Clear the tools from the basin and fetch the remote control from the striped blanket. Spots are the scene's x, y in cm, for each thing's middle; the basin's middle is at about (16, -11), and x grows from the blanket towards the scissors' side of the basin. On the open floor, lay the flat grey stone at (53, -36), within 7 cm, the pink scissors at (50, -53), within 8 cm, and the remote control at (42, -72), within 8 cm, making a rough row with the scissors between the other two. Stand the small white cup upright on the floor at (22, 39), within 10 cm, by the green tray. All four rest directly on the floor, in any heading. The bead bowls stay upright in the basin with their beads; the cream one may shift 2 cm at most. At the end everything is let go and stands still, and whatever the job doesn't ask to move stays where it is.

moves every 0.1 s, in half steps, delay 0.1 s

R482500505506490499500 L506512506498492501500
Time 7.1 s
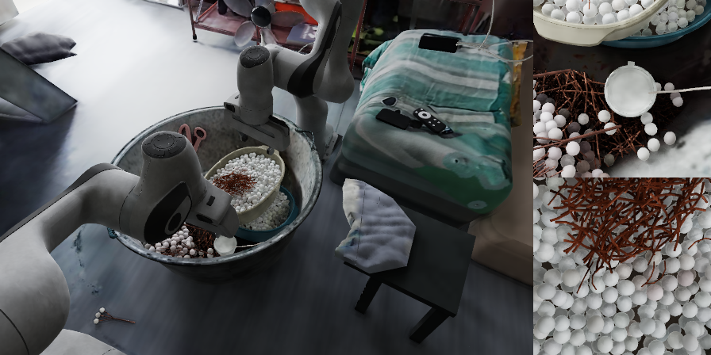C550 R493689438500600500419500558079e558603532 L462677361504600509592500461078e412606248

R464500509512482498500 L511526512494482501500
R440500515521470497495 L522546522490470503500
R421502519527462494495 L529562532486460503500
R408502519531456494500 L536572540483456503500
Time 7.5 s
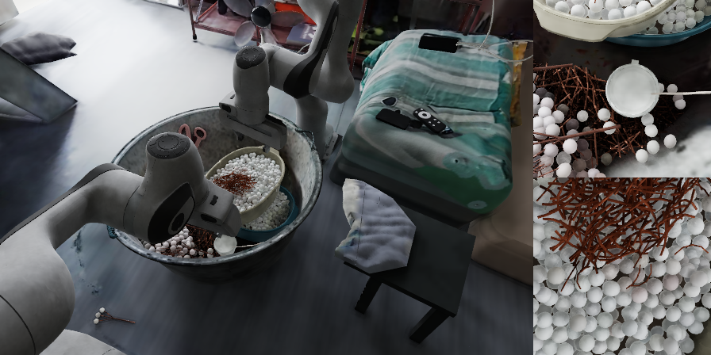C550 R489688439499600505414497551073e557602530 L463679362503600507595499469078e413605251

R404504517533454493500 L536576544483452503500
R402504518535452492496 L533570543483456503500
R404504517535452492500 L531562540486460503500
R404502517535452492500 L522542531489474501500
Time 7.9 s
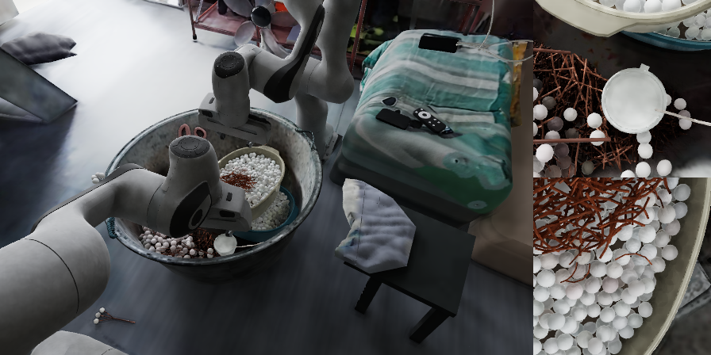C550 R474688443497598520404492526064e548598520 L467690366500600499600500493078e420599262

R404502517535452492500 L515524524494484501500
R404502517535452492500 L509510516497490499500
R402502518535454492500 L507504512499494498500
R407502517535456492496 L507504508
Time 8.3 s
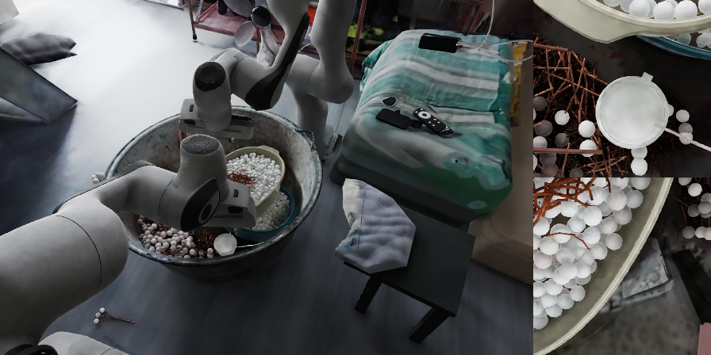C550 R463688445493594532400491505065e542596512 L468693368499600496600501498078e423598268

R415502515532460491500 L506504506
R429502512526466493500 L503506505
R441500510524472494500 L503506505
R451500511519476494500 L502504503
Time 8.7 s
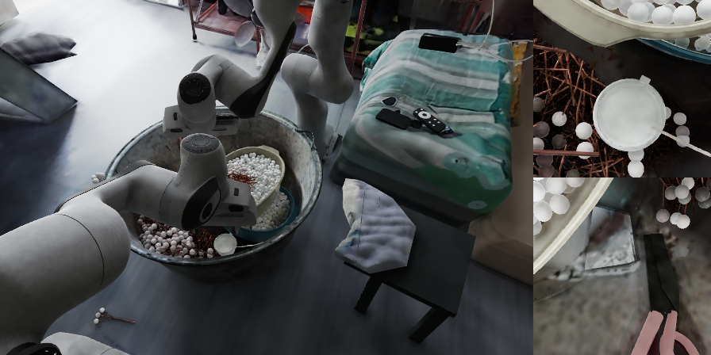C550 R450688447487589544402494483058e536596504 L469693369500600496600500499078e424598268

R457498510518480495500
R464500509514482497500
R468500509514484497500
R473500508511486496500
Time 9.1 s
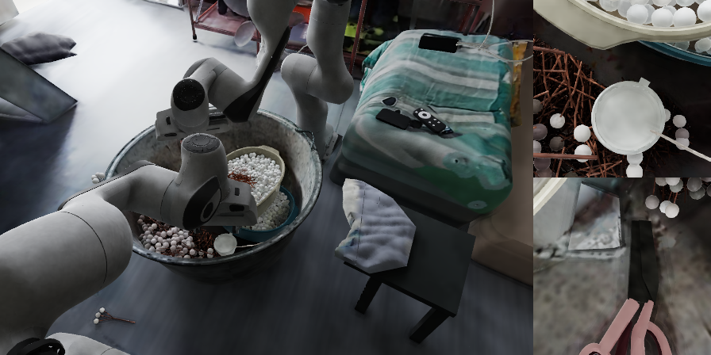C550 R446688448484587547403496475058e533596501 L469693369500600496600500500078e424597269

R479500507510490497500
R479500507510490497500
R477500508510490497500
R480500509510492497500
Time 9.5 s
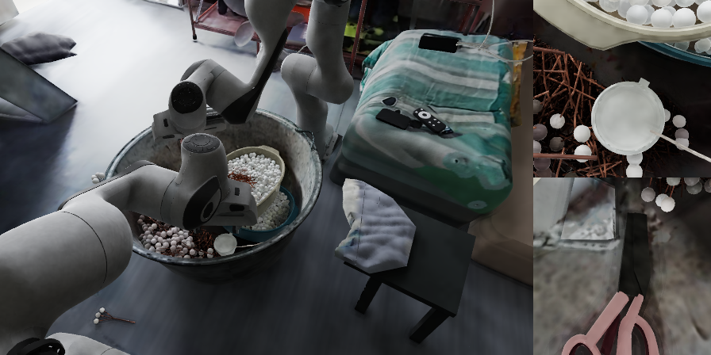C550 R443688449482585549405498469058e532597500 L469693369500600496600500500078e424597269

R483500507507494496500
R488500507505496497500
R490500506505496497500
R492500507505498497500
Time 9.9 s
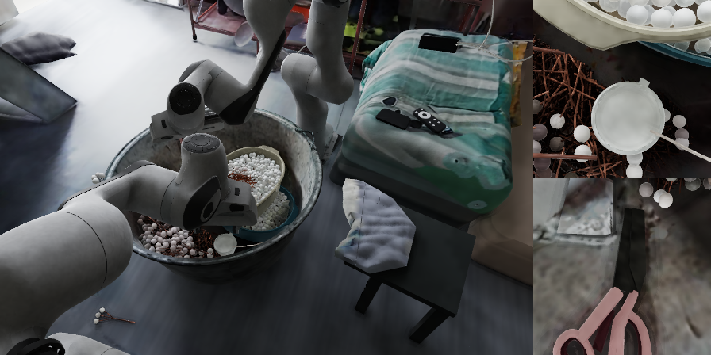C550 R442688449482585550405499468058e531597499 L469693369500600496600500500078e424597269

R492500507505498497500
R494500506
R495500503
hold
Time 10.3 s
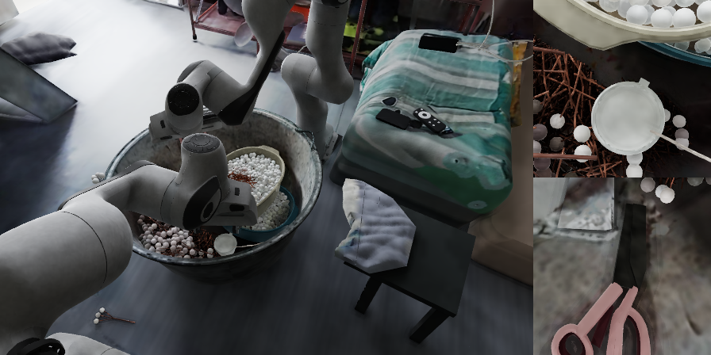C550 R441688450482584551406500467058e531597498 L469693369500600496600500500078e424597269

hold
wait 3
R498530505496500505500 L500516504
R495558512492500507500 L502536508503500501500
R495564512490500508500 L500538509
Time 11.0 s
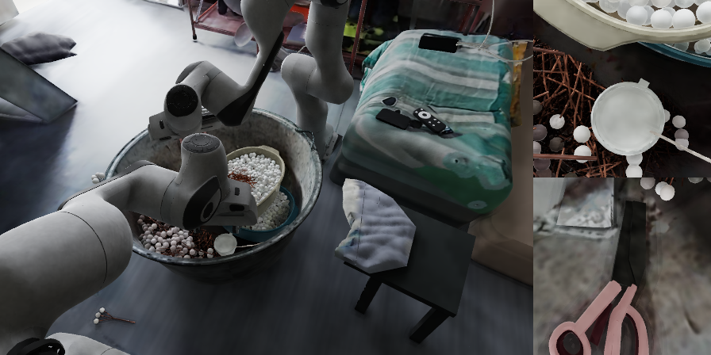C550 R440689450482584552406500467058e530597498 L469694370500600497600500500078e424597270

R495582516489502509500 L502556512
R495590516487502510500 L503566517501500502500
R495594516486502512500 L503572519
R496600518484502513500 L503578521501500502500
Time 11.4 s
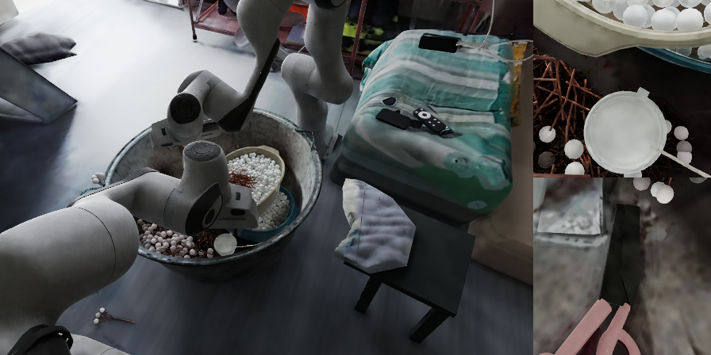C550 R438701453479585549406496466058e527598496 L470701371501600499600499499078e426597274

R496604518482502512500 L503580521502500503500
R500590516483502511500 L500570521
R501574513486502508500 L499558514
R503560510490504506500 L498548513
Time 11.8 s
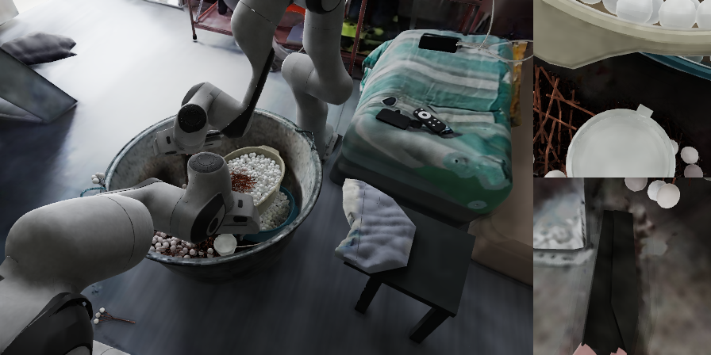C550 R436714456475586544407491466058e523599493 L471710373502600499600498500078e429596281

R501552506491504505500 L496542509
R499550507493504504500 L495538507
R500540504493502504500 L494530506
R500536504493502504500 L494530506
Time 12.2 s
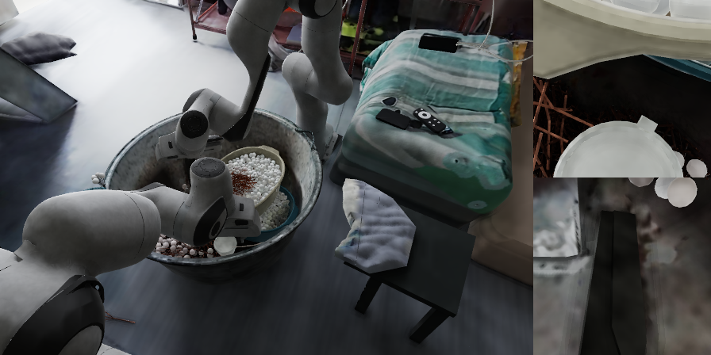C550 R436720457475586544406490466058e521600491 L471714374502600499600498500078e430596285

R502534503493502504500 L494532506
R504526503492504502500 L494528506
R504526503492504502500 L495530503
R504526503492504502500 L495530503
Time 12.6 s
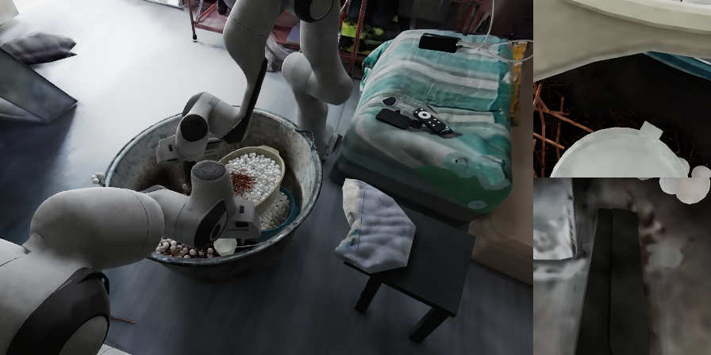C550 R435724459475586544406490466058e518601489 L471716374502600499600498500078e431596288

R504524503493502504500 L495530503
R504526503493502504500 L493530504
R504526503493502504500 L493530504
R505524502492504502500 L493526504
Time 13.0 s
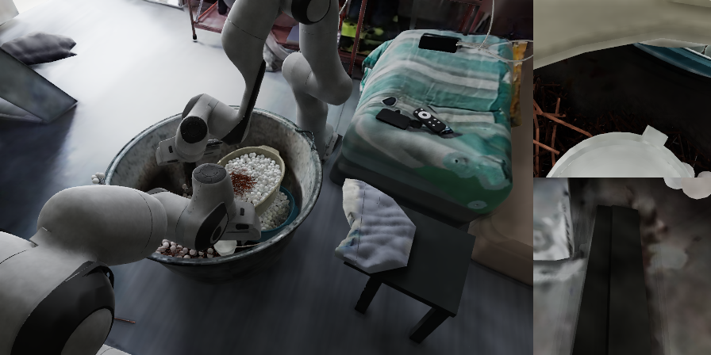C550 R434726460475586544407490466058e517601488 L471719374502600499600498500078e432596290

R507520501492504502500 L495522503
R506514499492504502500 L495518503
R506512499493504504500 L495514503
R506512499493504504500 L495512503
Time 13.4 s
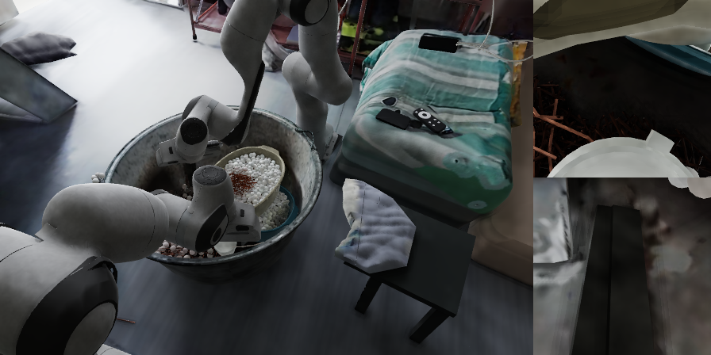C550 R434727460475586544407490466058e516602487 L471720374502600499600498500078e432596291

R506512499493504504494 L494512501502500503494
R506512499492504502494 L496512500502500503494
R507510501494502501489 L496510500501500502489
R506506499497502502489 L498506501500500500489
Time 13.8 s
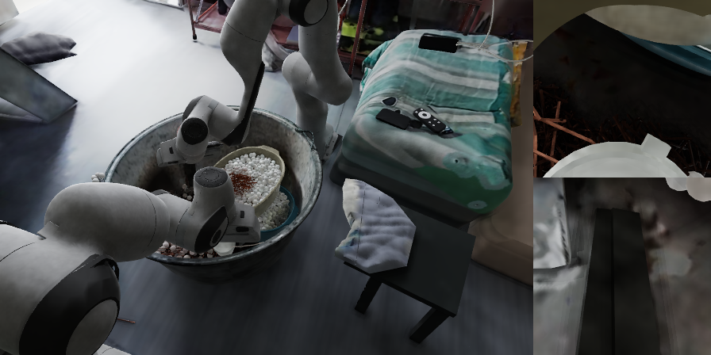C550 R434729460475587543406489467049e516602487 L470722375500600500600500500065e432596292

R503500498497500502489 L498500501500500500489
R503498498498500501489 L500500500500500500489
R503498498500500500494 L500500500500500500494
R504498500500500500489 L498500501500500500494
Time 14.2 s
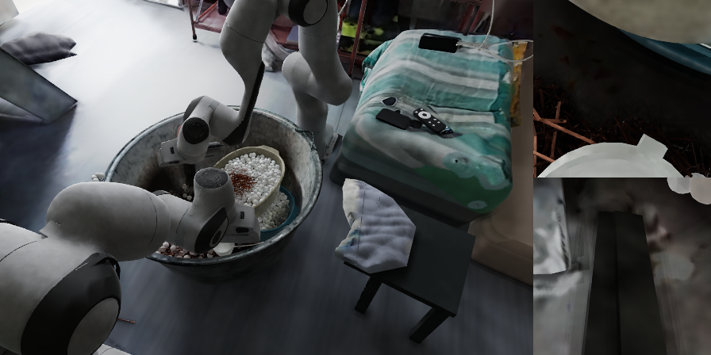C550 R434729460474587542406488468035e516602487 L470722375500600500600500500062e433597292

R504498500500500500494 L500500500500500500494
R504498500500500500494 L500500500500500500504
R503498498500500500494
R503498498500500500504
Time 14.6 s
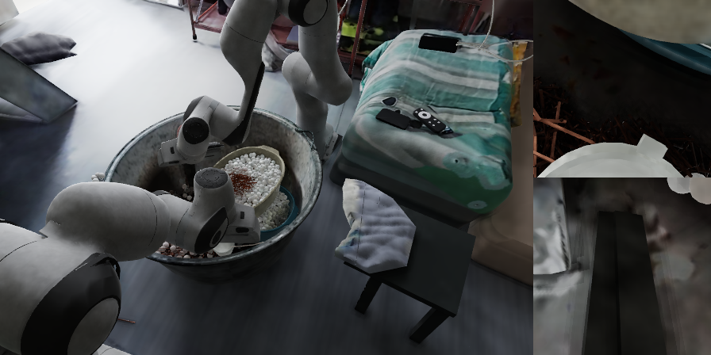C550 R435729460474587542406488468035e516602487 L470722375500600500600500500062e432596292

R503498498
R503498498
R503496498
R502498499
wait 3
R502478495 L496464497
R502460492 L493428495
R505426488496500497500 L482386492
R509396488495500496500 L473350488
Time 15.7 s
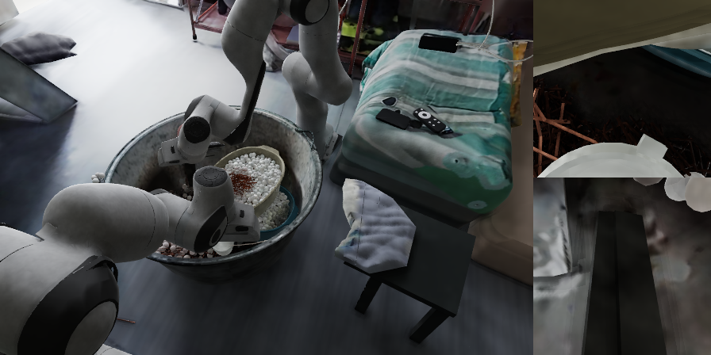C550 R435726458473587541406486468035e519601490 L470718375500600500600500500062e431596287

R511378491484498488500 L458328487
R511370496475496484500 L447322483
R510370506466496480500 L441326480
R510372517462494477500 L437334478498506497500
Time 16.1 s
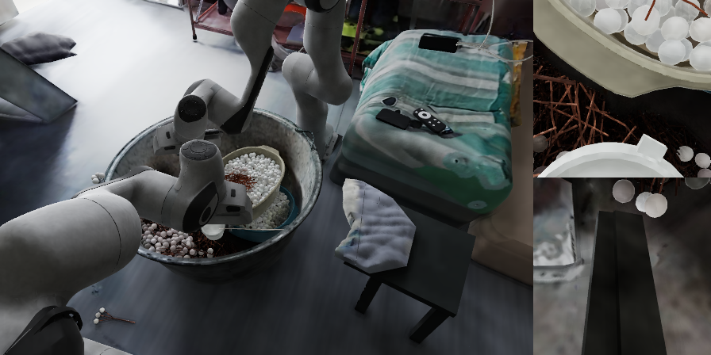C550 R436709455477592531406487469035e527598499 L464695375499600501600501502062e426597272

R506378531459494475500 L442348477498506497500
R503382537456494474500 L447360479496506497500
R500410532463494479500 L466402480496506497500
R498436522475494484500 L483440482496506497500
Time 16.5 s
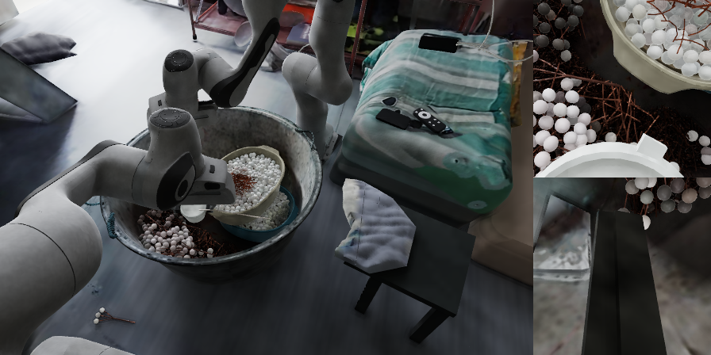C550 R436692460487599510405491470035e536596510 L455675374499600502600501503062e422599261

R499460510484494488500 L496470484495508498500
R498474501490496490500 L498484485495508498500
R496476500491496491500 L499486487495508498500
R494474501491496491500 L499486487495508498500
